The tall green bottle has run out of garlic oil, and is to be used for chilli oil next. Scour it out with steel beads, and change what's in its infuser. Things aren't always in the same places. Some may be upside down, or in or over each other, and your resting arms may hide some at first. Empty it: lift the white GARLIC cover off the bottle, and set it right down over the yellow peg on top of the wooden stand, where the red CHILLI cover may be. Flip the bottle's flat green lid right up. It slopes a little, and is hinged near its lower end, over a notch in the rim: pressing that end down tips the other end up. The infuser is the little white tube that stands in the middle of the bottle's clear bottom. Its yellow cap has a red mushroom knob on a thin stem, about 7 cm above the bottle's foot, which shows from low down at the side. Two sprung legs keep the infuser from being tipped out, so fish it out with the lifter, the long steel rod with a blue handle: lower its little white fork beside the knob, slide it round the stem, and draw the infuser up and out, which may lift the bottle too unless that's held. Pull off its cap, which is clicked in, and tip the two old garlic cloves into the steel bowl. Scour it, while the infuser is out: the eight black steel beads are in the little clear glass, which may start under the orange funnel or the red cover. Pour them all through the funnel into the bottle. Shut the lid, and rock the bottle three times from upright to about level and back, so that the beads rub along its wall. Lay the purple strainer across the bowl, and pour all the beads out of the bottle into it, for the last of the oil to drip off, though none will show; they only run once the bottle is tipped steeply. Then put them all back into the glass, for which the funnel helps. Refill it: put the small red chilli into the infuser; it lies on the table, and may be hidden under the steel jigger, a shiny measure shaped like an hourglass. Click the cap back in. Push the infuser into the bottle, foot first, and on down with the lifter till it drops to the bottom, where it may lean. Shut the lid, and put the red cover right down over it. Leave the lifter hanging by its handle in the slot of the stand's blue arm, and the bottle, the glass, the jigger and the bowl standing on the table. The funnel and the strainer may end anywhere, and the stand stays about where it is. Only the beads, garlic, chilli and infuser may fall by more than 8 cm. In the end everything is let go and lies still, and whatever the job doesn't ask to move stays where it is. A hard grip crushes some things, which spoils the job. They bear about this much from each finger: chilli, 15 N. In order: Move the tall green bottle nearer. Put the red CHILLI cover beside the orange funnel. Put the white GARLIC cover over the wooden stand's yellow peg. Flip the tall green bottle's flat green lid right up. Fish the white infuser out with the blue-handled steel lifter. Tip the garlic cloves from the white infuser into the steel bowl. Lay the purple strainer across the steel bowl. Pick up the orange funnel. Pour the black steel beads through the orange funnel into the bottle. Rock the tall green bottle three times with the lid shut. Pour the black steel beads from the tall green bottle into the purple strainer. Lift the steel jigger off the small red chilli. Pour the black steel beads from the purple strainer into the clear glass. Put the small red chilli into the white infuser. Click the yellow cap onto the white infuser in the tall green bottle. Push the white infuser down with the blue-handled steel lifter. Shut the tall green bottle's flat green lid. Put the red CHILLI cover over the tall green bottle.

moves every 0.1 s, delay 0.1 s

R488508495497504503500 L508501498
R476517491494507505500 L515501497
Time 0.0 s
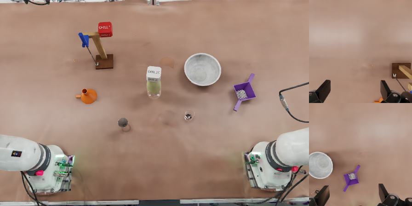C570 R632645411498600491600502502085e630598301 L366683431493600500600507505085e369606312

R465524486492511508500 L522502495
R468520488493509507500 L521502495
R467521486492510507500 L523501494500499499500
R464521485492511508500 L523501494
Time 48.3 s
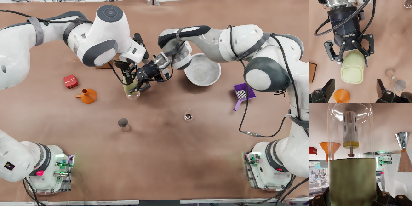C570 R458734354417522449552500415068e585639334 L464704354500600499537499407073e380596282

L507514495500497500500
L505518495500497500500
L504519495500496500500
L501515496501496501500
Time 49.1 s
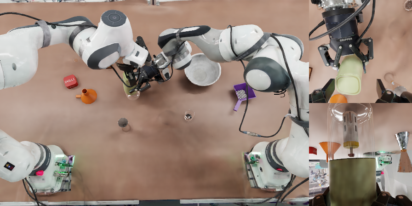C570 R458734354417522449552500415068e585639334 L467710354501600498538498408073e382597285

L497513496502498501500
L497511496501498502500
L497508496501498502500
L496506496502498502500
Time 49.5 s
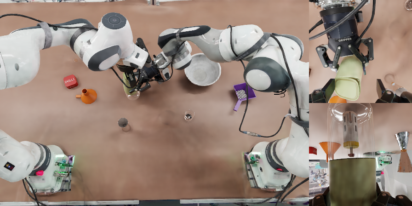C570 R458734354417522449552500415068e585639334 L467712354501600498538498408073e382597285

L497505497502498502500
L497505497502498502500
L497505497502498502500
L496505497
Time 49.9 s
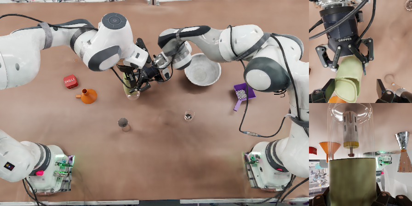C570 R458734354417522449552500415068e585639334 L467712354501600498540498408073e382597285

L496505497
L496503497
L496503497
L496503497
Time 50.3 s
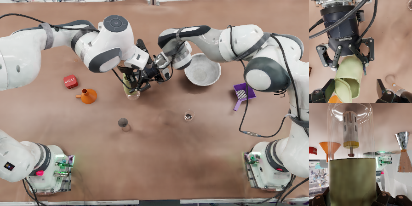C570 R459734354417522449553500415068e585639334 L467712354500600500540500408074e382597285

L496503497
L496503498
L496503498
L496503497
L496503497
L496503497
L496503497
L496491498
L496479498
L496479498
L497479498
L498480499
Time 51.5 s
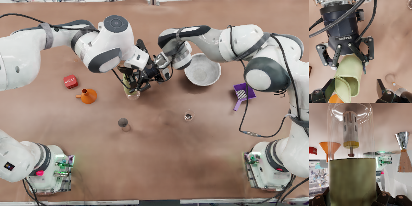C570 R459734354417522449552500415068e585639334 L467711353499600500540500408074e382597284

L498483500
L494485512
L489486524
L486487532
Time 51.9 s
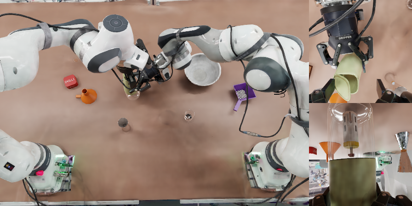C570 R459734354417522449553500415068e585639334 L466710354499600500540501409074e382597284

L485489536
L487490534
L493492526
L496494523
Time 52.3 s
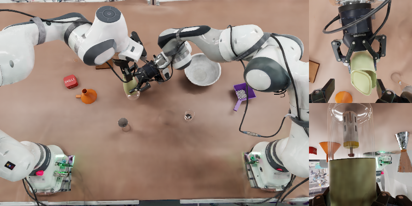C570 R459734354417522449553500415068e585639334 L461709361500600501543501409074e381597285

L498495521499503500500
L498496521498503500500
L497496522498503500500
L497496523499503500500
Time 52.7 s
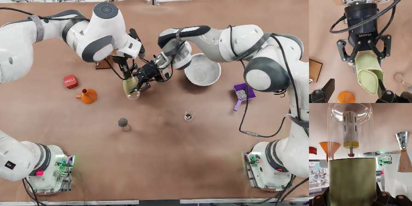C570 R459734354417522449552500415068e585639334 L460708363500600501542501409074e381597286

L498496522
L498496522
L499496519
L499496517
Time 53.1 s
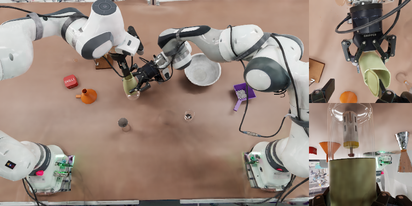C570 R459734354417522449552500415068e585639334 L459709366500600500543500410074e381597287

L500496515499503501500
L500496514499503501500
L501496514
L501495513
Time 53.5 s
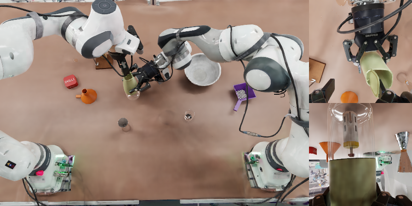C570 R459734354417522449552500415068e585639334 L459708367500600500542500409074e381597288

L501496512
L501498509
L501500504
hold
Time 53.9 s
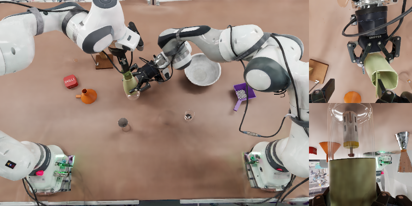C570 R459734354417522449552500415068e585639334 L459708370499600499540500409074e382598290

hold
L499499498
L499498498
L499498498
L499498498
L499498498
L499498498
L499498498
L499498498
L499474498
L499450498
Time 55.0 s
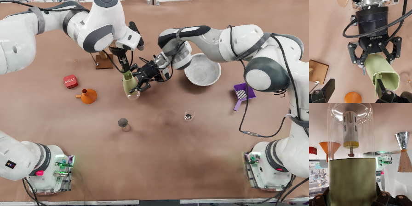C570 R459734354417522449552500415068e585639334 L459707370499600499540499408074e382598289

L496434502500496499500
L493428505501493499500
L483450512500485498491
L475473518499477498491
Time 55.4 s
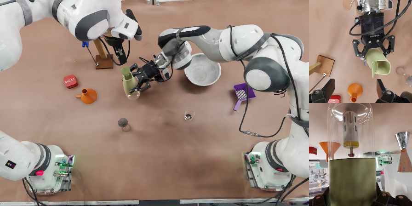C570 R459734354417522449552500415068e585639334 L456687371498600501543502410073e379597285

L470493523498472498486
L469503524498470498494
L470504523498469497490
L470503522498469497495
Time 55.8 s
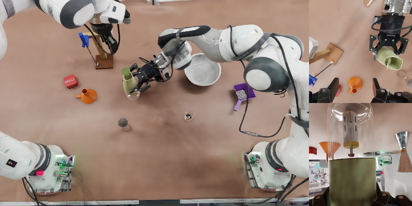C570 R459734354417522449552500415068e585639334 L445684379497600501565503424059e377596284

L470502521498469497490
L470501521498469497494
L470499521498469497490
L471498521499469497495
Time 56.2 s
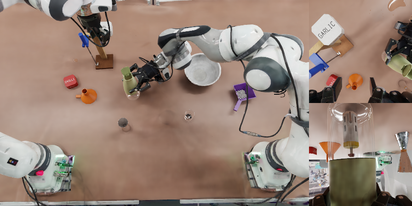C570 R459734354417522449552500415068e585639334 L434684386497600501584503446049e375596285

L472497522499469497495
L472497522499469497500
L472497523499469497500
L471498524499469497500
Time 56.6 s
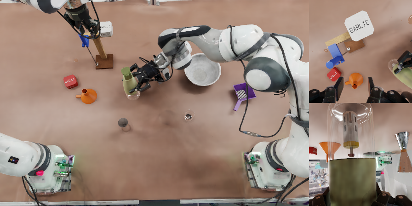C570 R459734354417522449552500415068e585639334 L423683393497600501596503472045e374596286

L472500525499470497500
L475502524498471497500
L484503520498478497500
L494512515498485497500
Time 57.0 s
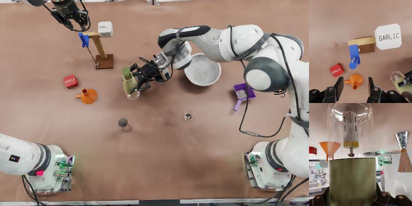C570 R459734354417522449552500415068e585639334 L412682398498600501600502498045e372596287

L502519511498490497500
L506523508498493497500
L507524508499494497500
L507522508500494497500
